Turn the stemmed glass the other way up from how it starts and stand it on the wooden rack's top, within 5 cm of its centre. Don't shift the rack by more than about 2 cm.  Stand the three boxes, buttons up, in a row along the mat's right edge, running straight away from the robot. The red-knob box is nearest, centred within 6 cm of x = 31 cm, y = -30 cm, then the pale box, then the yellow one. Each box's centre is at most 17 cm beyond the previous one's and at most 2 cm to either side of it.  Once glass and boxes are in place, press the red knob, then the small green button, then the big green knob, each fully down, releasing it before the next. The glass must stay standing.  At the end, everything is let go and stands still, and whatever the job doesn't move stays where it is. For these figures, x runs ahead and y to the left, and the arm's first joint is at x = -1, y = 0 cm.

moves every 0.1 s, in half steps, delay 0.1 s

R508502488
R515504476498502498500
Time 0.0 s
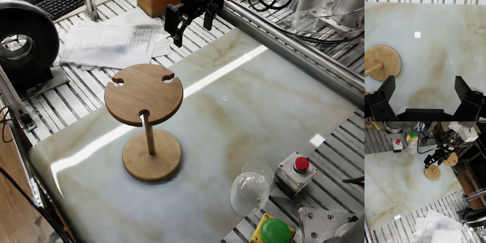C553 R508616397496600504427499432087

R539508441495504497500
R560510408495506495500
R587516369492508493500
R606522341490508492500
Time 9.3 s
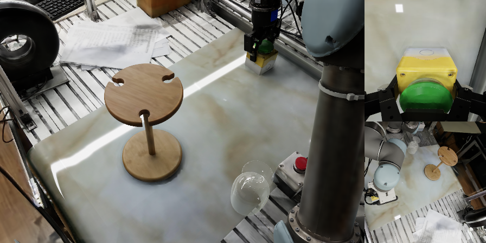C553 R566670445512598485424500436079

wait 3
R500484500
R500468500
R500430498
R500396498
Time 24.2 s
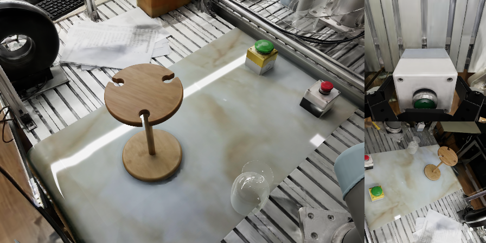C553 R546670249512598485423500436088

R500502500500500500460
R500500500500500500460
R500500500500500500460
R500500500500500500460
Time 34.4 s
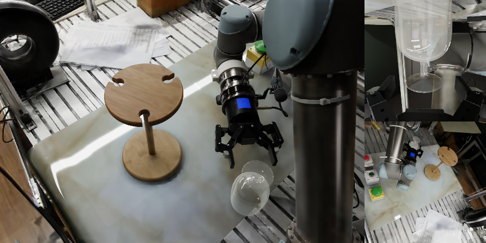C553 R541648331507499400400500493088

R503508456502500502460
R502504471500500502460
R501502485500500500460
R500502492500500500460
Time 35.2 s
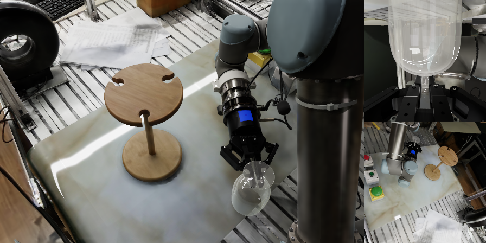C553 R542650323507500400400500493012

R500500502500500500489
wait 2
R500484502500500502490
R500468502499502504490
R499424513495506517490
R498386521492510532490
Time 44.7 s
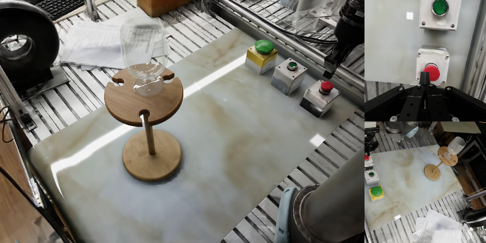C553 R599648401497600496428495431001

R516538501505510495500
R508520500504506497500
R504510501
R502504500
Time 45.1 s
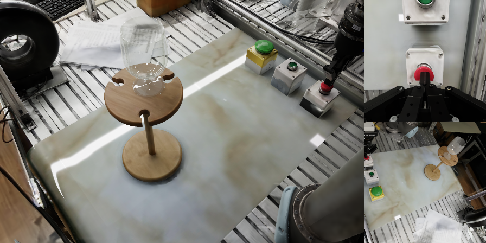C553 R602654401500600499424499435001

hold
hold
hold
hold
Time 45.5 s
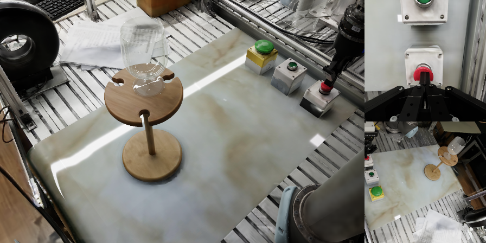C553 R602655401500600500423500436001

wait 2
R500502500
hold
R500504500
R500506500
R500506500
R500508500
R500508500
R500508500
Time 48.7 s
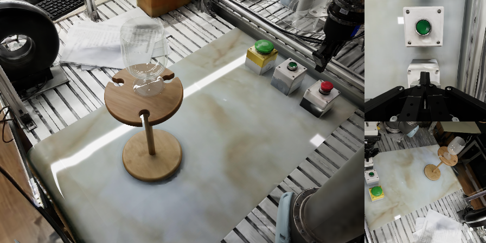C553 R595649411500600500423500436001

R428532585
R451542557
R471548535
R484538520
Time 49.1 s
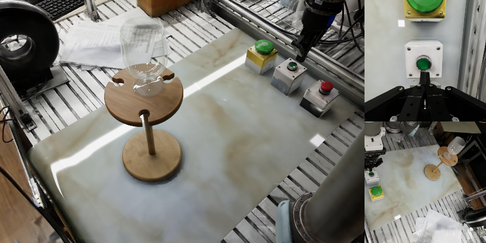C553 R586652422500600500423500436001

R492528510
R495518503
R496512501
R498508500
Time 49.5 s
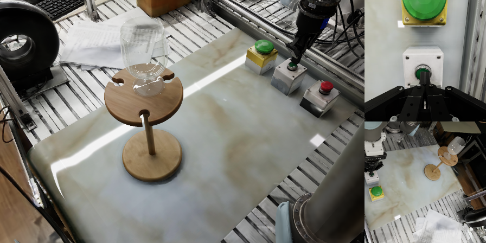C553 R584655424500600500423500436001

R498506498
hold
hold
hold
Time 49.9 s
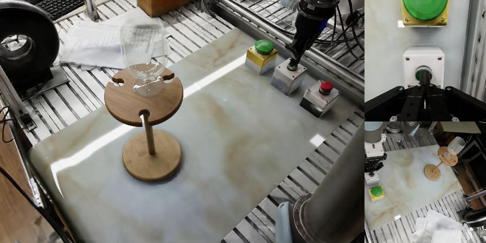C553 R584656424500600500423500436001

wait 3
R502500500
R502502500
R502504500
R500504500
R500506502
R500506502
R500506502
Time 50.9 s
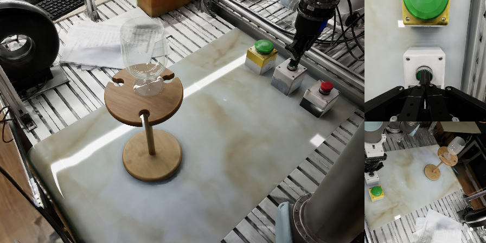C553 R584656424500600500423500436001

R500508502
R500508500
R500508500
R500508500
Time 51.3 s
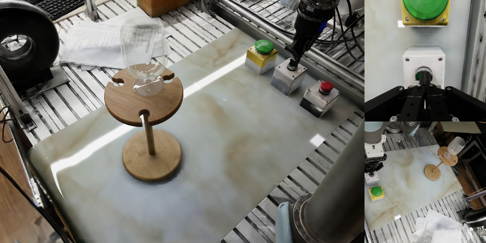C553 R584657424500600500423500436001

R500508500
R500508500
R500510500
R500510500
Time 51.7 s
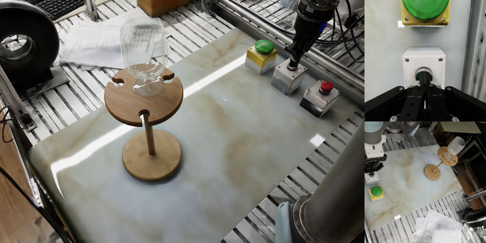C553 R584658424500600500423500436001

R500510500
R500508500
R500510500
R500500500
hold
R500498500
R500496498
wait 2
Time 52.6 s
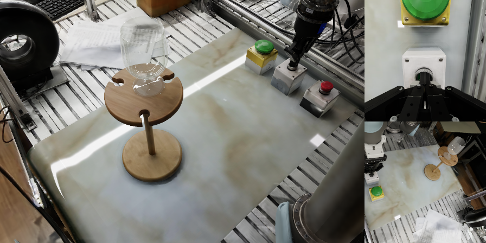C553 R584658424500600500423500436001

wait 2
R500486500
R500474500
R495456507
R489440515
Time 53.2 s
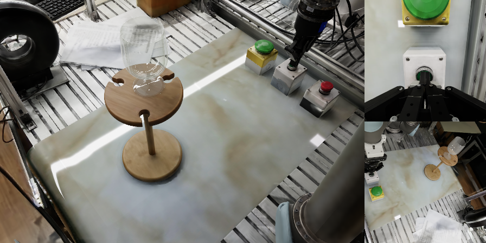C553 R584657423500600500423500436001

R468448541
R448460566
R424478596
R406490618
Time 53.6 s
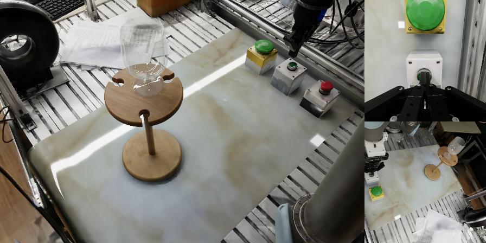C553 R581650428500600500423500436001

R410506615
R416516606
R438530576
R460538551
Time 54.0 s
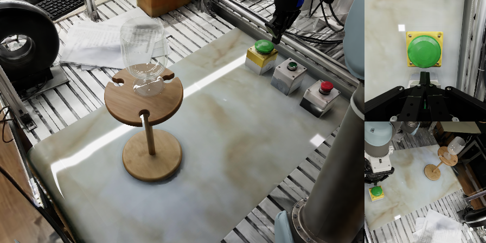C553 R571650441500600500423500436001

R476534530
R487524517
R494516509
R497508507
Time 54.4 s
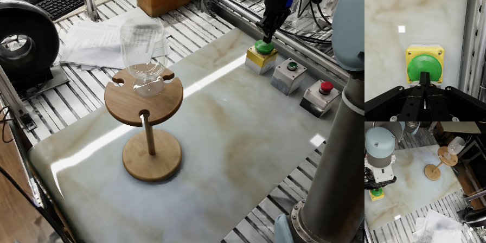C553 R567654445500600500423500436001

R499506504
R500504502
hold
hold
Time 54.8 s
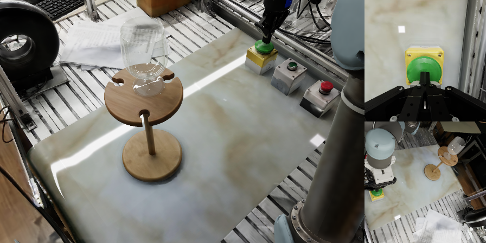C553 R567654446500600500423500436001

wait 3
R500502500
R500504500
R500504500
R500506500
R500506500
R500506500
R500506500
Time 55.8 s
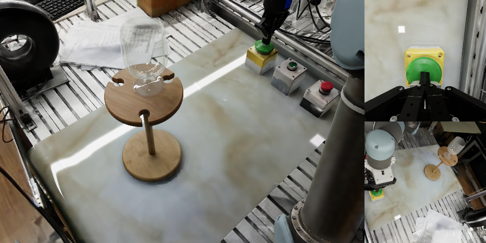C553 R567655446500600500423500436001

R500506500
R500506500
R500506500
R500506500
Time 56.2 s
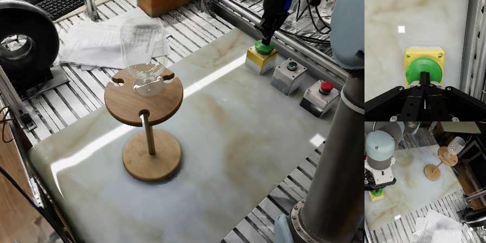C553 R567656446500600500423500436001

R500506500
R500506500
R500506500
R500506500
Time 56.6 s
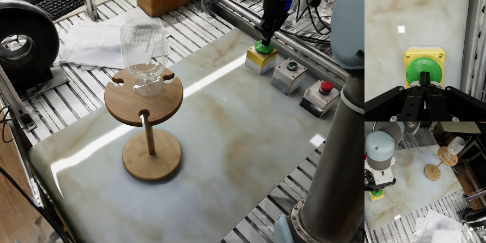C553 R567657446500600500423500436001

R500506500
R500508500
R500508500
R500500500
hold
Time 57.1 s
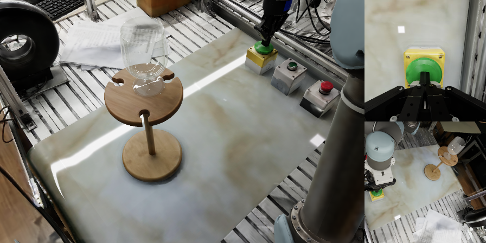C553 R567657446500600500423500436001

R500498500
R500496498
R500494498
R500494498
R500482498
R500470498
R500434500500500500540
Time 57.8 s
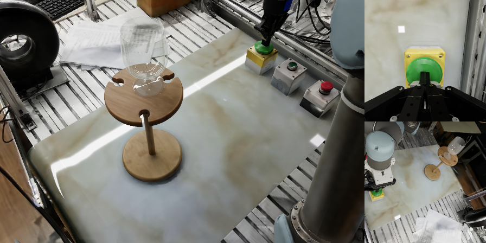C553 R567657446500600500423500436001

R500400500500500500540
R500372500502500500540
R500354500502500500540
R500370500502500500540
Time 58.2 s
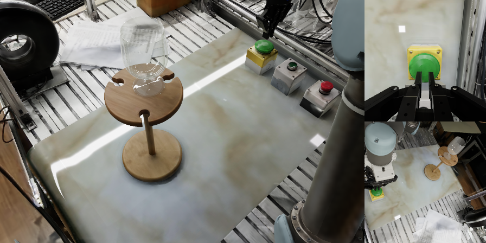C553 R567647446500600500423500436020

R500392498500500500540
R500426498500500500540
R500452498500500500540
R500472500500500500539
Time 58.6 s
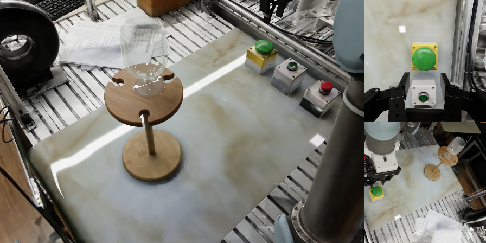C553 R567634446501600500423500436056

R500484500500500500525
R498490500500500500511
R498496500500500500507
hold
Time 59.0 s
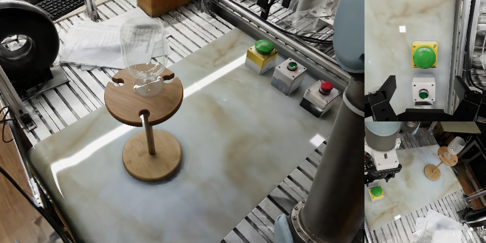C553 R567632446501600500423500436086

hold
hold
hold
hold
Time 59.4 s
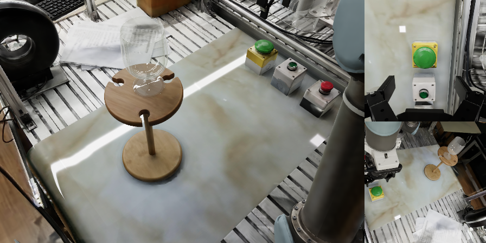C553 R567631446501600500423500436088

hold
hold
hold
hold
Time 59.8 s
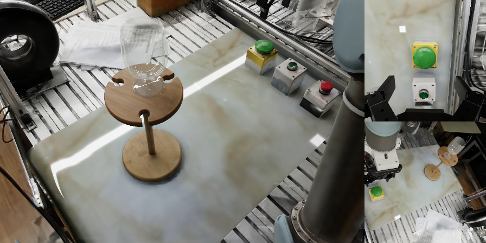C553 R566631446501600500423500436088

hold
hold
hold
hold
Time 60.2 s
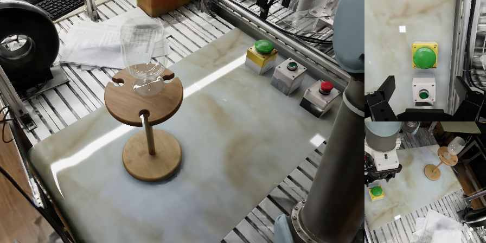C553 R566632446501600500423500436088

done
